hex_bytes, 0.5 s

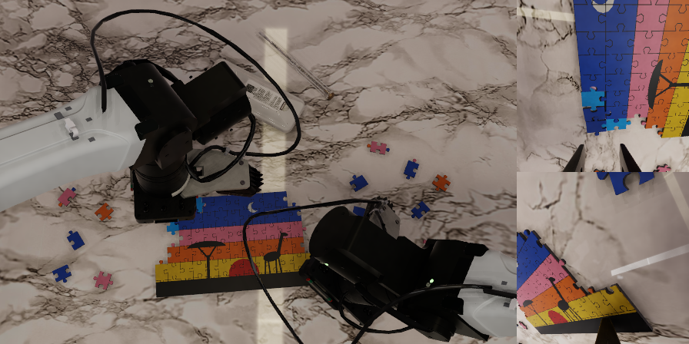R 82 843 153, -44 88 20, 69 47 -55, 0. L -93 818 236, -2 100 -7, 9 -7 -99, 28. Camera 859, 2 95 32, 100 -2 0

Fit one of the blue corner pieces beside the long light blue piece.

7FA8047FF800800800FFF8217E08B98098097FFB60
